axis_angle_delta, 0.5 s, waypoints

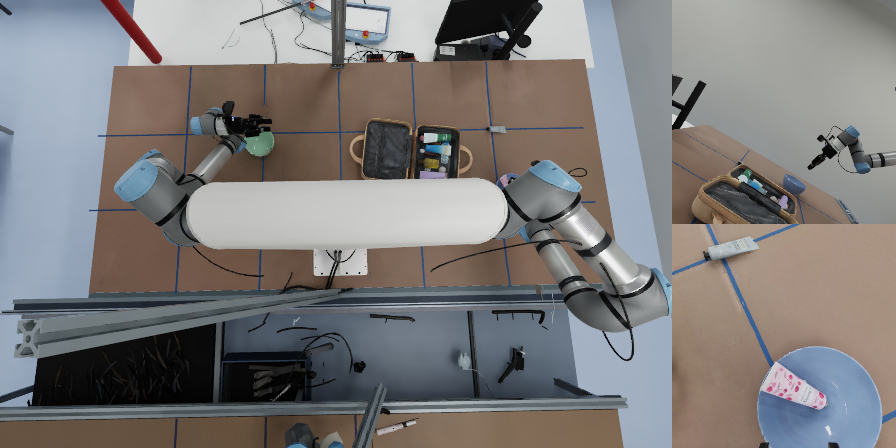R 233 -789 194, 29 -15 -95, -44 -90 1, 42. L 499 298 296, -1 -100 0, -87 1 50, 57. Camera -175 29 1620, 18 0 -98, -3 -100 0

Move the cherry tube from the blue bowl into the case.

right position: -1.5 -6.1 -4.4; rotation: 0.02 -0.15 0.99 42.0; gripper: 4.2
left position: 0.0 0.0 0.0; rotation: 0.72 0.01 0.70 0.2
